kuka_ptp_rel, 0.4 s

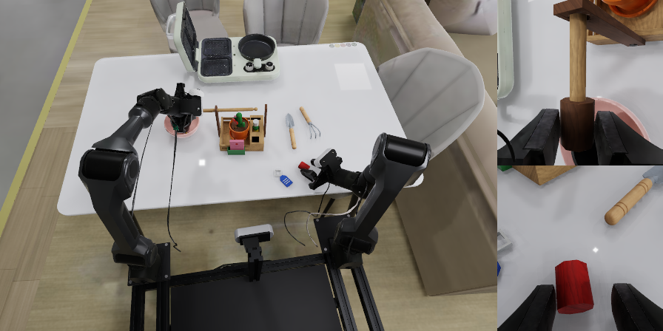R joints -22 104 -16 -68 -55 8, 283 -239 20, 63 54 -56, 65 -76 0, 38. L joints -9 105 -80 -23 35 104, 462 157 148, 52 -31 -80, -82 7 -56, 24. Camera -188 3 885, 50 -3 -87, -7 -100 -1

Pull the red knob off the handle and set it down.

R: PTP_REL {A1 -0.06, A2 -20.54, A3 0.03, A4 -17.41, A5 6.25, A6 26.46}
R: GRIP(39.0)
L: GRIP(12.5)
